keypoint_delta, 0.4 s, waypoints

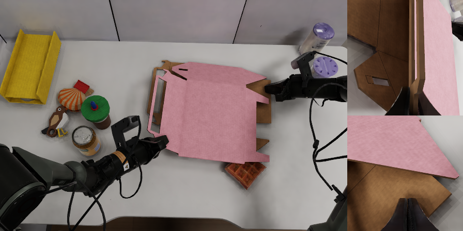R 308 836 464, -70 63 35, 67 39 63, 0. L -22 760 264, 68 47 56, 61 -79 -7, 3. Camera 863, 1 91 40, 100 -1 0

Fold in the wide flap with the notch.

R500513501503503501503502501 L500503501496504502501497501
